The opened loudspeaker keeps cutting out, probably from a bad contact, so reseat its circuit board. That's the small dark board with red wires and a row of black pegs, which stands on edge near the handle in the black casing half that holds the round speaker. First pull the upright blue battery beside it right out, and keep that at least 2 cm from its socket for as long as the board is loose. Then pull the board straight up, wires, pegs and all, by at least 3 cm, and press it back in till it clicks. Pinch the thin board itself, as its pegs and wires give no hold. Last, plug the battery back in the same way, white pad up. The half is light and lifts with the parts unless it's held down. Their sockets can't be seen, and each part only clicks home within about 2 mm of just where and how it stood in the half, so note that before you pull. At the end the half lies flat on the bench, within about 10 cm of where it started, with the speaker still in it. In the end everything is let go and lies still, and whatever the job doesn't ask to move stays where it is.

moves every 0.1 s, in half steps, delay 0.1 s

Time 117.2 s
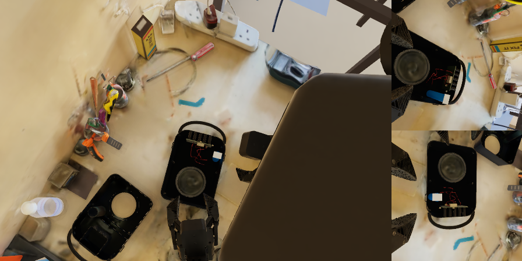C579 R528711274455589511522500597057e628620292 L497718252493568573600501509060e525629135

R516496499 L504482502
R506500501 L502486511
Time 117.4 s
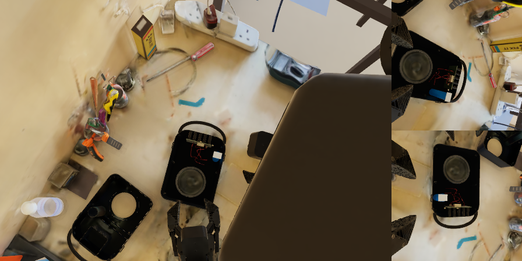C579 R530711274455589510522500598059e630618293 L497717251493568573600501509060e525627133

L500488512
L500488512
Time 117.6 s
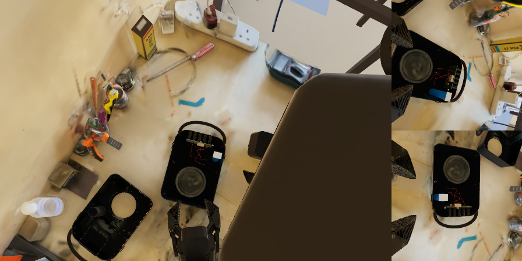C579 R530711274455589510522500598059e630618293 L497717251493568573600501509060e525627133

L500488512
L500486512
L500486512
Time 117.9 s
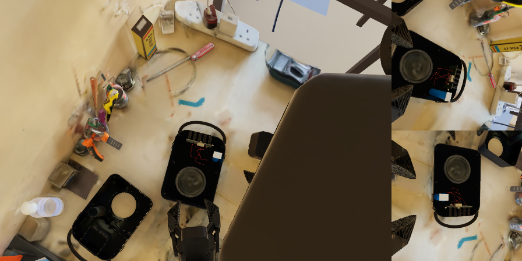C579 R530711274455589510522499598059e630617293 L497717251493568573600501509060e525627133

L500488512
L502488511
L502488511
L502488511
L502488511
L502488511
L501492509
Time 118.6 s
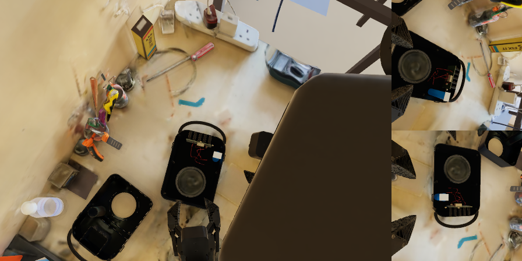C579 R530711274455589510522499598059e630617293 L497716251493567574600501509060e525627133

L500496504
L500496504
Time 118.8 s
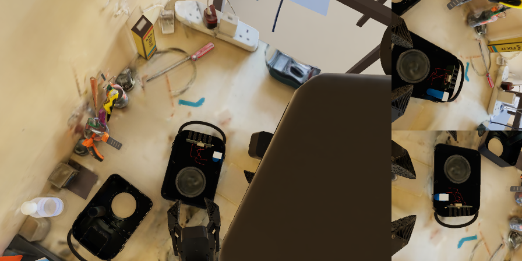C579 R530711274455589510522499598059e630617293 L497716252493567574600500509060e525627133

L500498504
hold
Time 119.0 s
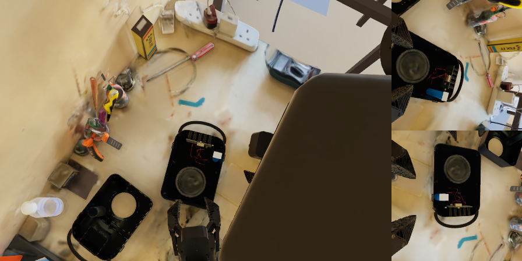C579 R530711274455589510522499598059e630617293 L497716252493567574600500509060e525627133

hold
hold
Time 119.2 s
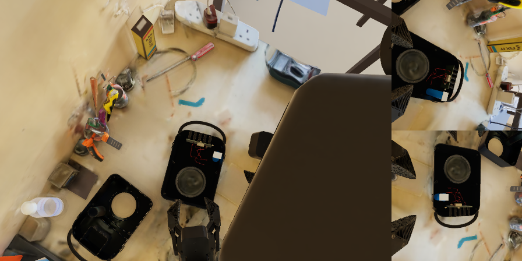C579 R530711274455589511522499598059e630617293 L497716252493567574600500509060e525627133

hold
hold
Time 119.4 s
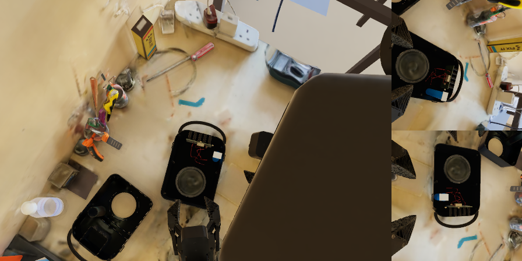C579 R530711274455589511522499598059e630617293 L497716252493567574600500509060e525627133

done
